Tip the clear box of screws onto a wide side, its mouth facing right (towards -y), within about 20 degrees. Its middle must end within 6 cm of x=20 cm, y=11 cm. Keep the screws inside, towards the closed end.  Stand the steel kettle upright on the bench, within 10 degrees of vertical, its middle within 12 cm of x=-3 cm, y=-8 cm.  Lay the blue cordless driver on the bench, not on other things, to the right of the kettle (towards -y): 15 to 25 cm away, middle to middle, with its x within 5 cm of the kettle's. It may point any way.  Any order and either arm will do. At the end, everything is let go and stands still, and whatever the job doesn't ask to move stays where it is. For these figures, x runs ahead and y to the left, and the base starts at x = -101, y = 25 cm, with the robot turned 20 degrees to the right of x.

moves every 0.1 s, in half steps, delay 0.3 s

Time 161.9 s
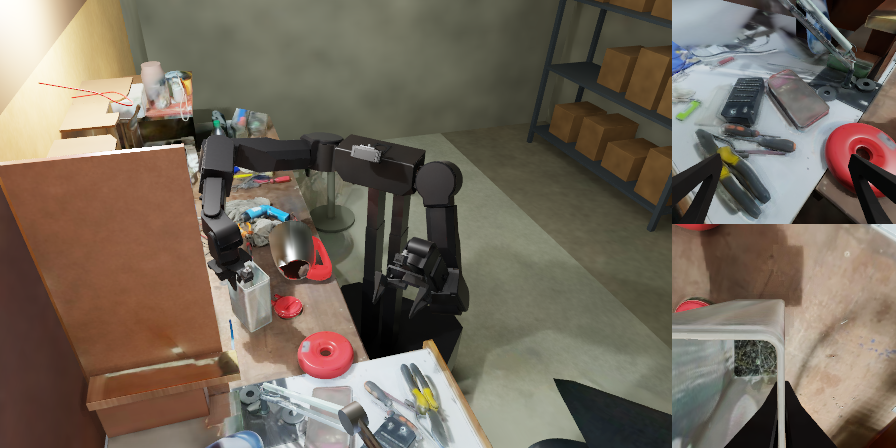C534 R433731503506600496422503437003e417660577 L535721472453546425418507556099e596765531

R505492493
R505492493
R505492493
R502492495
R500492496
R498494496
R498494496
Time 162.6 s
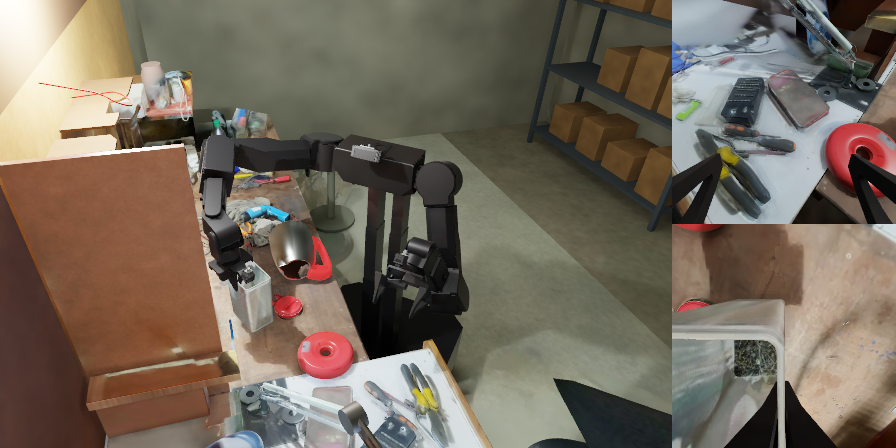C534 R434731502506600497423503437003e417660576 L535721472453546425418507556099e596765531

R498494496
R498494496
R498494496
R499494498
R499494498
R501494497
R501496497
R501496497
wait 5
R499496498496498500497
R498494496489494501497
R494490497481486503497
R492488502478482505497
R492486506474480502497
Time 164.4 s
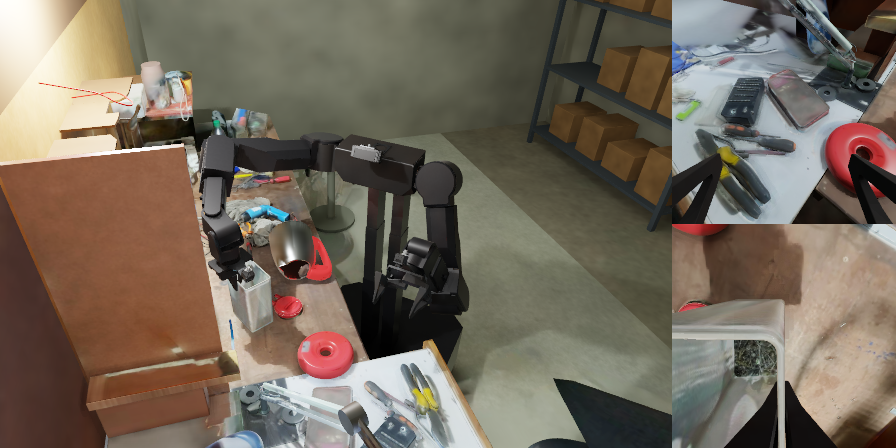C534 R434730501507600494423501436003e417660577 L535721472453546425418507556099e596765531

R492486506471478504497
R493486504470476502497
R497486506470476502497
R496492505470478502497
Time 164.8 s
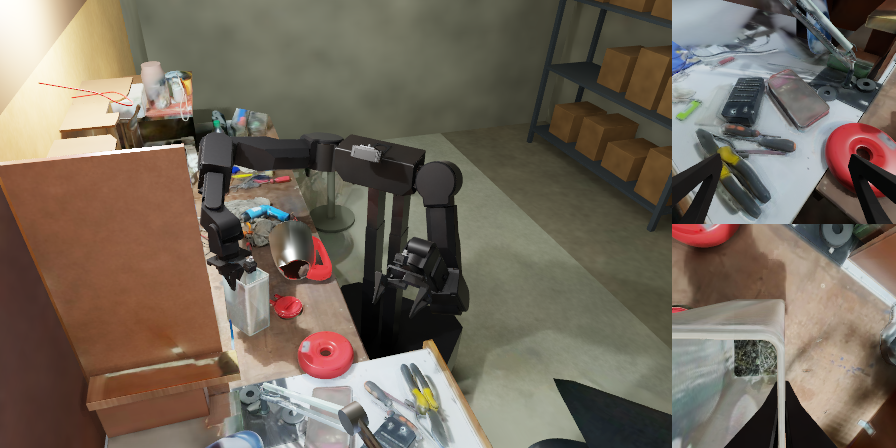C534 R432727498506597477432487428003e414660581 L535721472453546425418507556099e596765531

R497502508472478503497
R499514507474478502497
R502522508475476500497
R500526509475476500497
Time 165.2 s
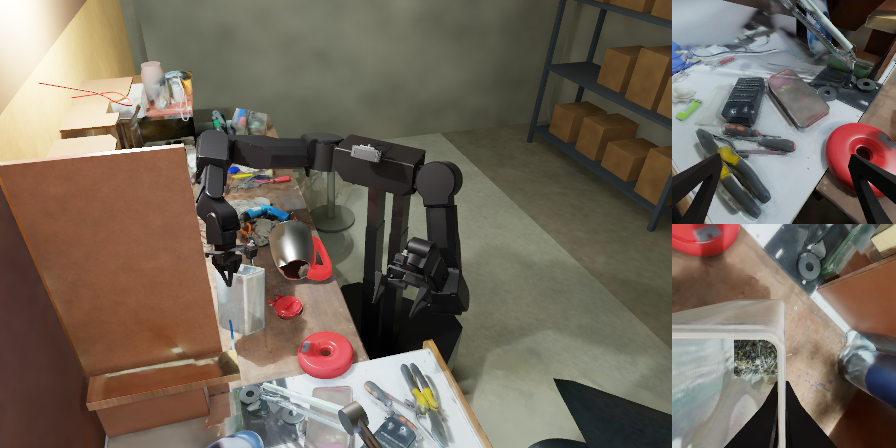C534 R431721495508589455445466423003e410661589 L535721472453546425418507556099e596765531

R497522508473478500497
R497520508473478500497
R501518506471478501497
R500522504471478501497
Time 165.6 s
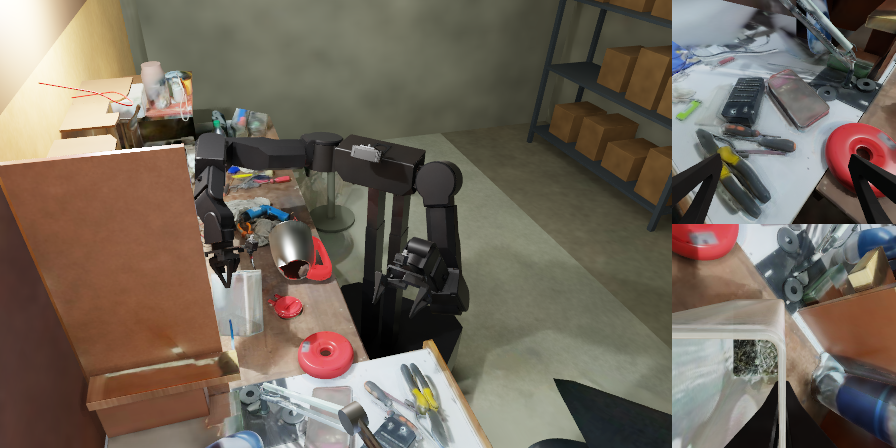C534 R430722494516578439460449424003e406666595 L535721472453546425418507556099e596765531

R502528508471478501497
R499532507471480501497e485552528
R500534509473478500497e488554524
R501536506473478500497
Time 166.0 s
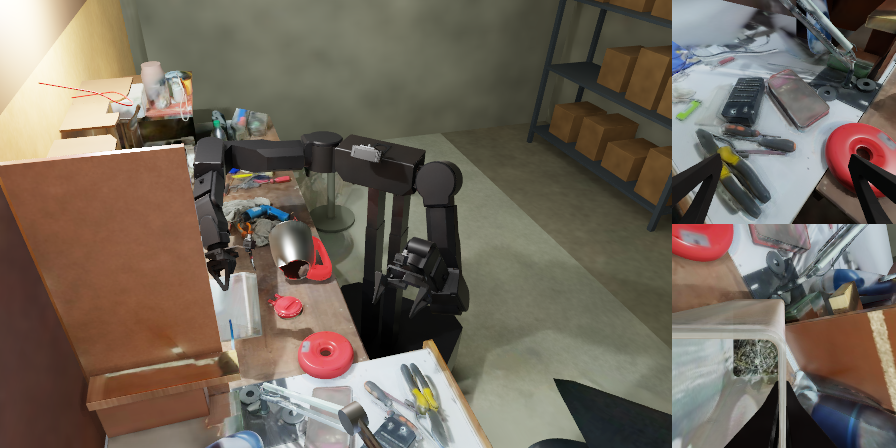C534 R429722492525563426473431433003e404672600 L535721472453546425418507556099e596765531

R497536504472478503497
R490532503470480502497
R483538502471482501497
R477548503474484502497
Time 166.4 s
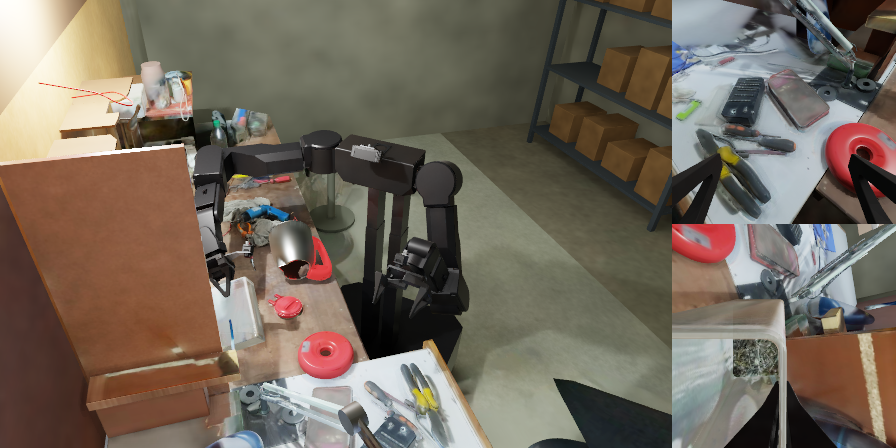C534 R430727491538546420486417445003e402681602 L535721472453546425418507556099e596765531

R478554500472484503497
R484558499472482503497
R493560495472480503497
R499560494474480502497
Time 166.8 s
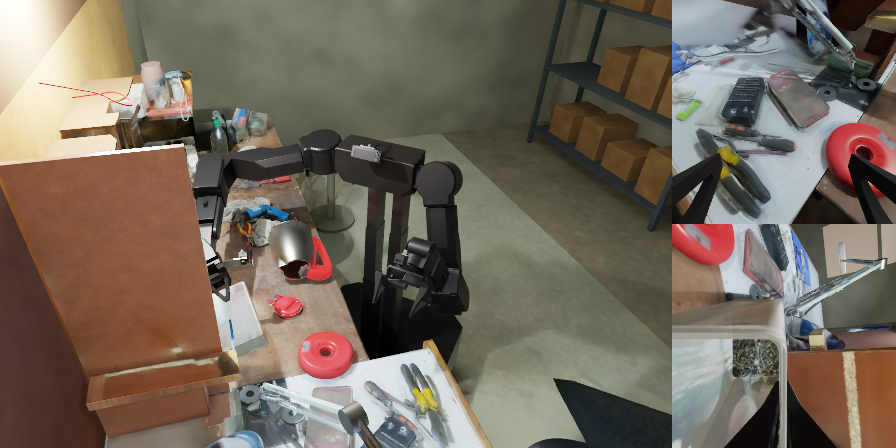C534 R430730490549530419494408462003e402687602 L535721472453546425418507556099e596765531

R494556492474482502497
R488556495479488502497
R489556497488496502497
R492548502492496502497
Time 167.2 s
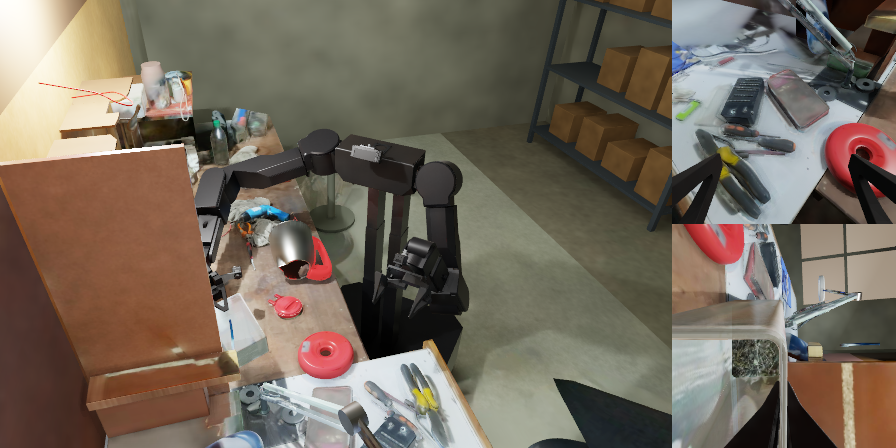C534 R428739489563512423500401485003e404699596 L535721472453546425418507556099e596765531

R500538504496496502497
R503532501498498501497
R506526503
R507528505
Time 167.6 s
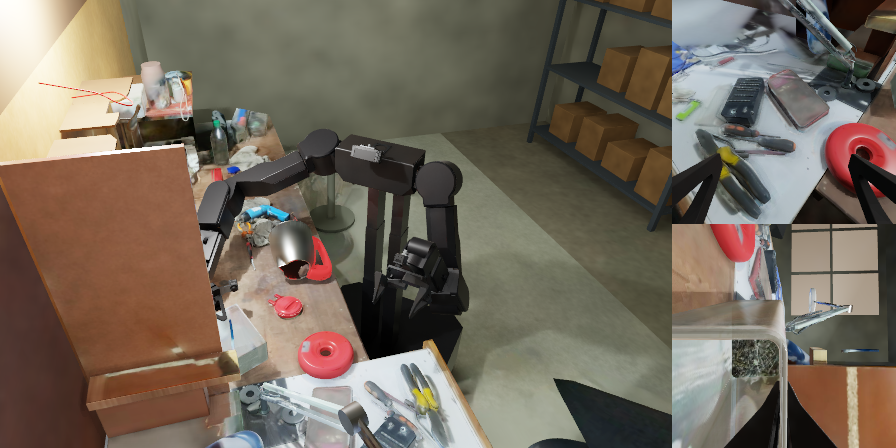C534 R426746489567505426502400495003e407707591 L535721472453546425418507556099e596765531

R508526507497498499497e505526502
R508526507e506526503
R509526504
R510522506502498499529
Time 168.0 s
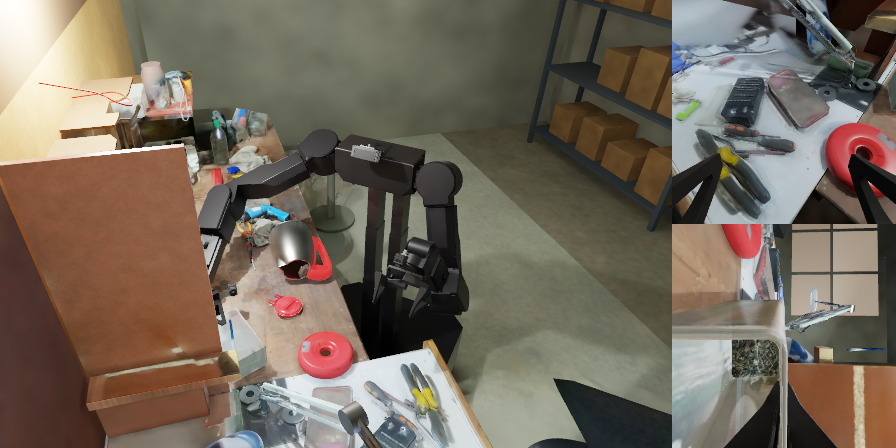C534 R425750488567505426503400496003e409710588 L535721472453546425418507556099e596765531

R510512506500498500529
R511514508503498501522
R512520510503496501505
R513520511
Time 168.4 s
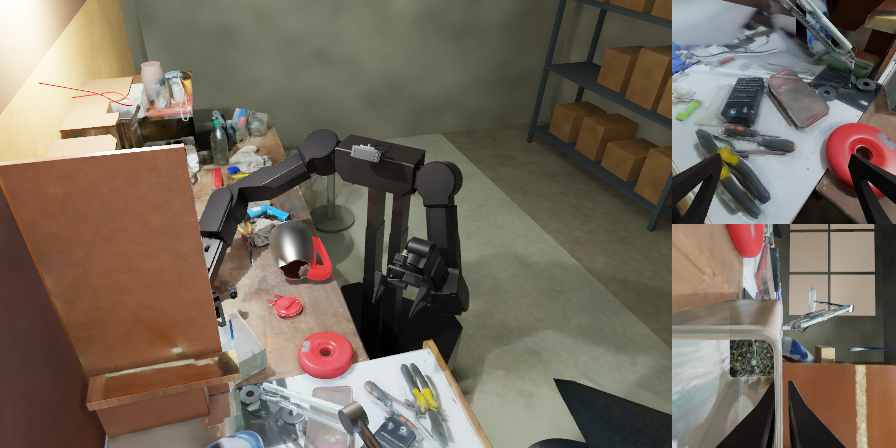C534 R425751487567503426502400498017e410712588 L535721472453546425418507556099e596765531

R512522510
R509522509
R509522509
R509522509
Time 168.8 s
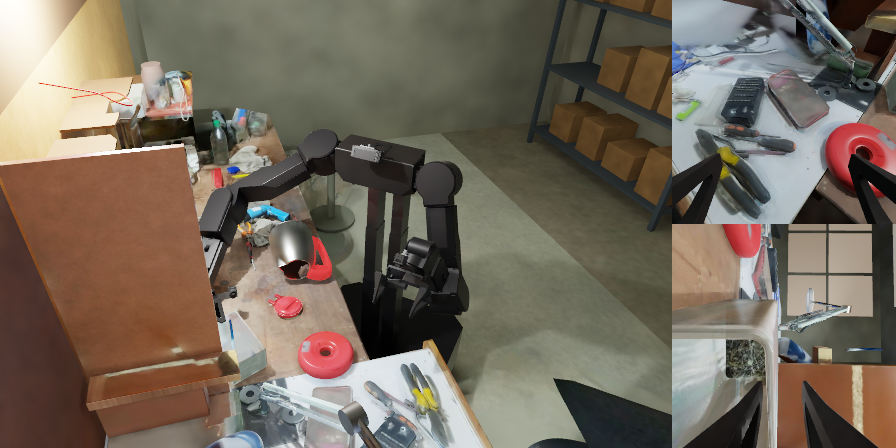C534 R425750487568502426502400499030e410712588 L535721472453546425418507556099e596765531

R509522509
R509522509
R509522509
R509520509
R506518508
R505514506
R505514506
R505514506
R505514506
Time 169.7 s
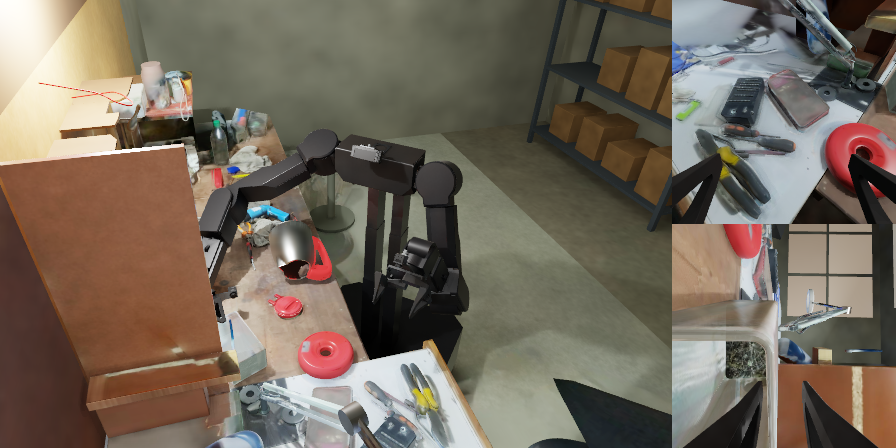C534 R426750488568502427502400499030e410712588 L535721472453546425418507556099e596765531

R505514506
R505514506
R505512504
R505508504
R504504503
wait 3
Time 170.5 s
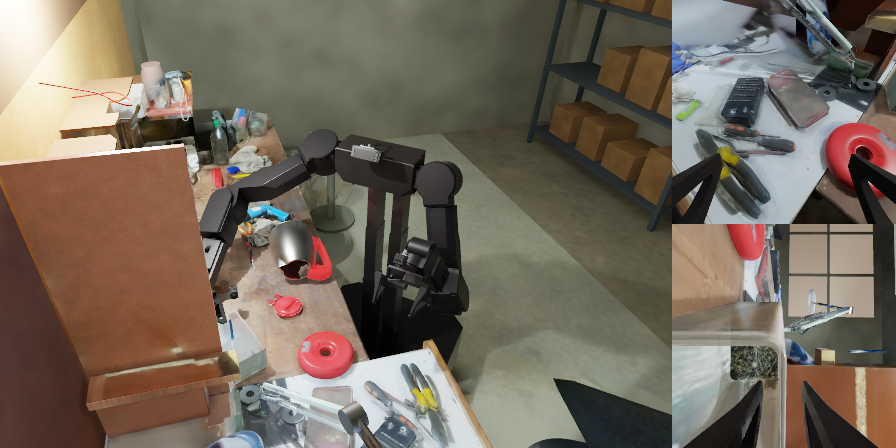C534 R426752488568503427502400498030e410713588 L535721472453546425418507556099e596765531

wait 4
R489500513
R478500523
R462498540
R444494557502504499500
R446484560504510500504
R463472555507514496504
R500456543511516494506
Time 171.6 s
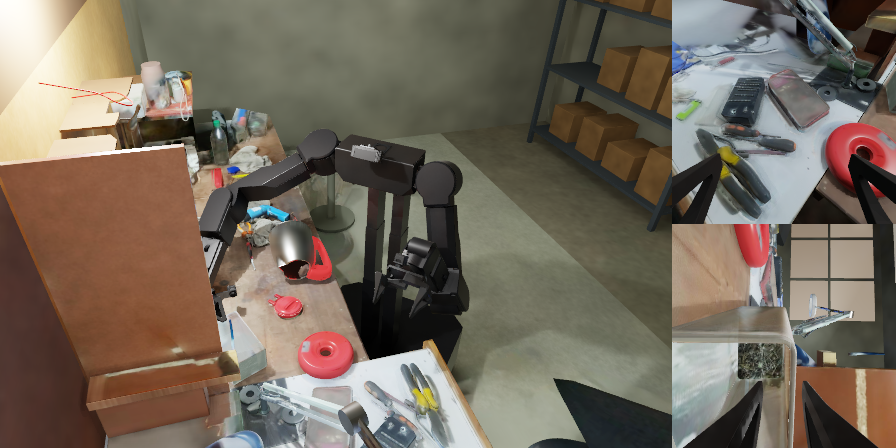C534 R424753493569504428503400497030e409712591 L535721472453546425418507556099e596765531

R526444529515518494505
R554424522514518493506
R563406512512520494500
R569408516516520492506
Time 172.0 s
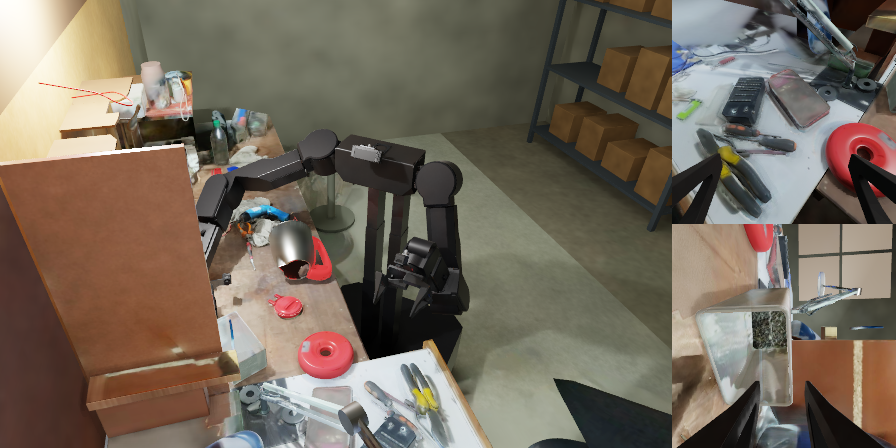C534 R416752502558511419501401487035e403707605 L535721472453546425418507556099e596765531

R569414516516520492500
R570420518517520493500
R570424518517522493500
R575432519515522494500e498482522
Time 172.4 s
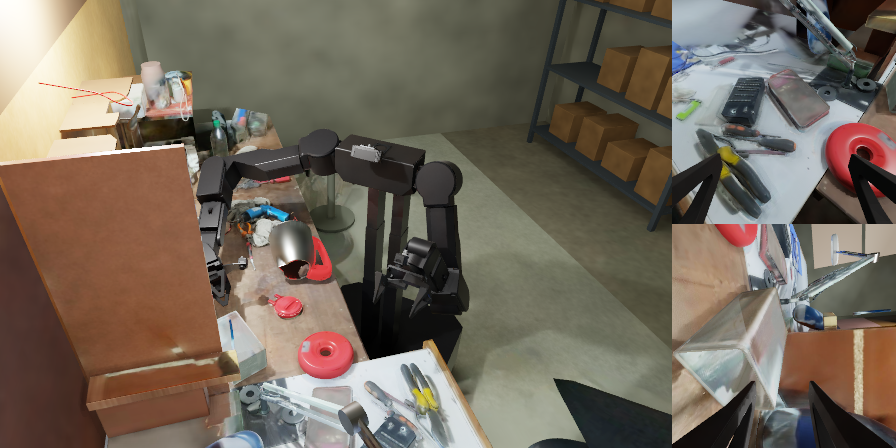C534 R424742505541523411493404472041e400697616 L535721472453546425418507556099e596765531

R578442520515522494500e500492509
R585454521513520491500
R592474524517520493500
R596476520519520493500
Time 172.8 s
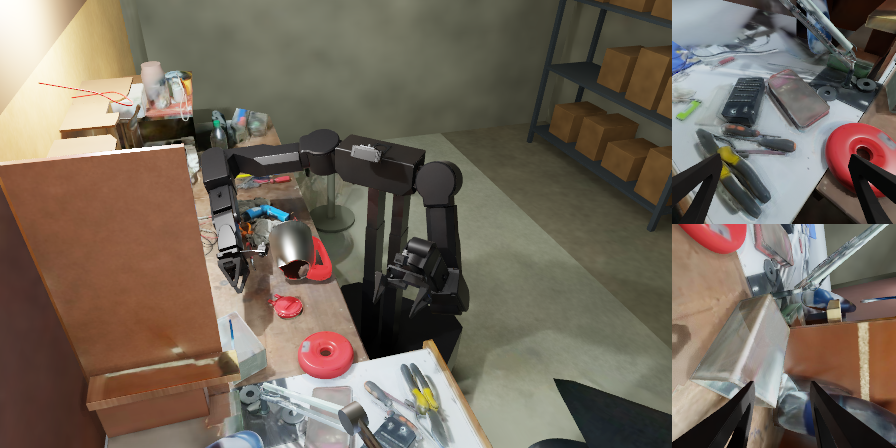C534 R432735507523536410484410460042e399691620 L535721472453546425418507556099e596765531

R605468515516516492500
R598460514514516493500
R592466517515518494500
R593468514515520494500
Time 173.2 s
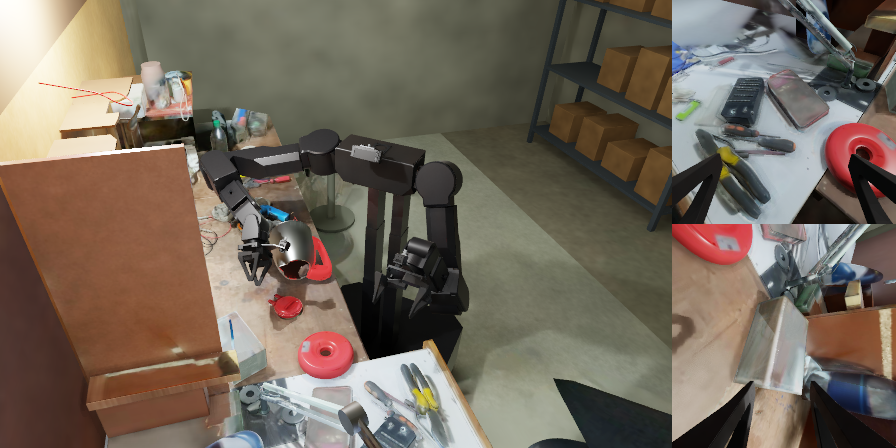C534 R445733513502552415467420450042e400692615 L535721472453546425418507556099e596765531

R596470515517520493500
R594470516517518493500
R591472518516518492500
R588474517517520493500
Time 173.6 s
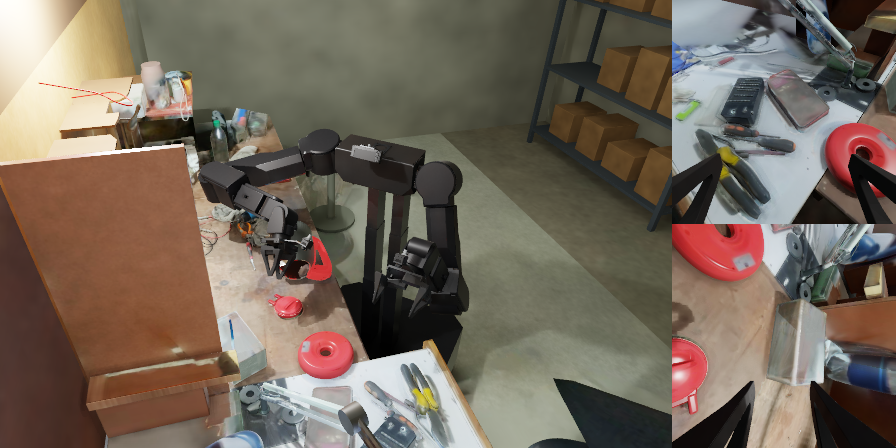C534 R459731516485565425453429447042e403694599 L535721472453546425418507556099e596765531

R586476518518520495500e599290358
R570468517518518509500
R573480523522518507500
R575496526524522499500e626402422
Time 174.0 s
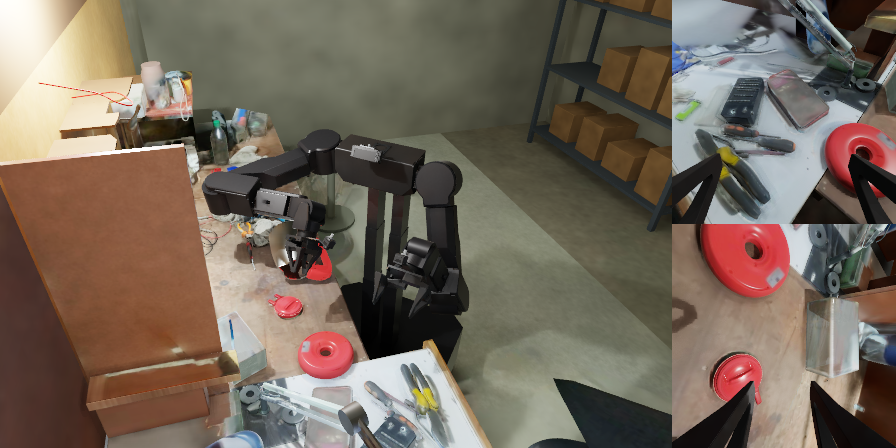C534 R476730520478578441434444450042e414687575 L535721472453546425418507556099e596765531

R572488521522520502500
R568474509516522501500
R560482507516524496500
R546478494505516497500
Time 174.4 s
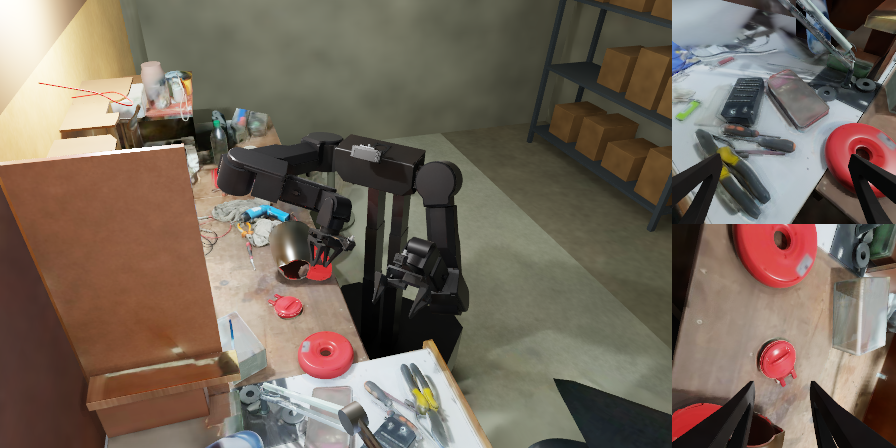C534 R490728526469587460426452453042e438659554 L535721472453546425418507556099e596765531

R536480495506516499500
R531484499506516499500e546470494
R531482495502512499500
R525482496502508499500
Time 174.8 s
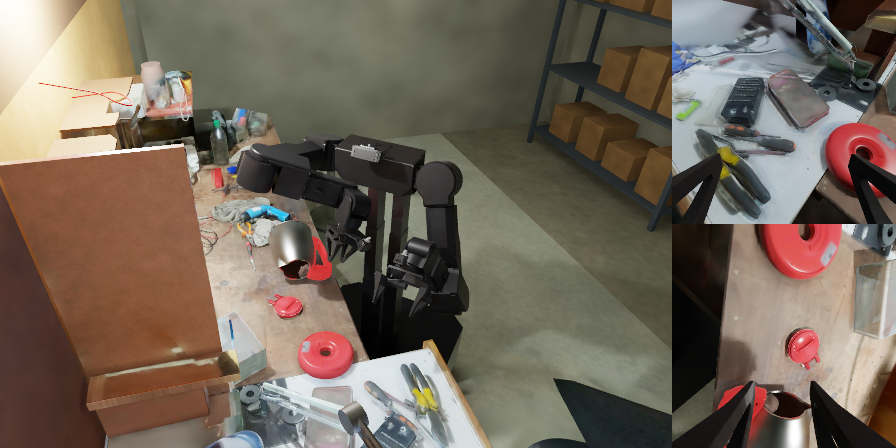C534 R500727528467591473420458457042e452653548 L535721472453546425418507556099e596765531

R518486495504508498500
R517490498504508500500e527472504
R520490499504508498500e531468504
R520480492498506501500
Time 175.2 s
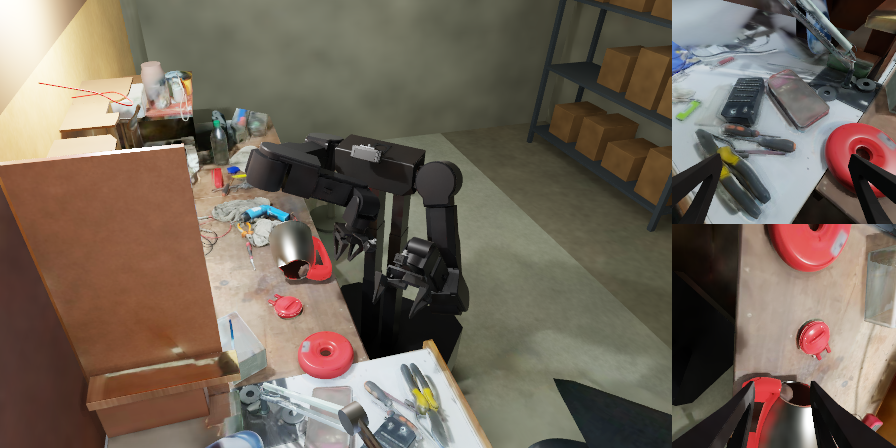C534 R505726530466592482416461462042e459650546 L535721472453546425418507556099e596765531

R517484493502508499500
R512488496
R507490496e512482505
R504492498e510482506
